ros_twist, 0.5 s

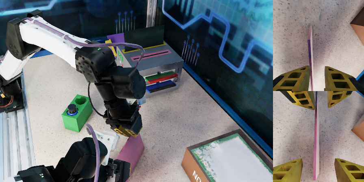R 263 -202 90, 70 37 -61, 63 -72 29, 42. L 331 -139 115, 27 -31 -91, 60 -68 41, 18. Camera 160 -514 658, 32 67 -67, 91 -41 3

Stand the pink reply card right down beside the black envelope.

right_twist: {linear: {x: 0.000, y: 0.000, z: 0.002}, angular: {x: 0.00, y: 0.00, z: 0.00}}
right_gripper: {position: 0.042}
left_twist: {linear: {x: -0.002, y: -0.001, z: -0.009}, angular: {x: 0.02, y: 0.03, z: -0.01}}
left_gripper: {position: 0.018}
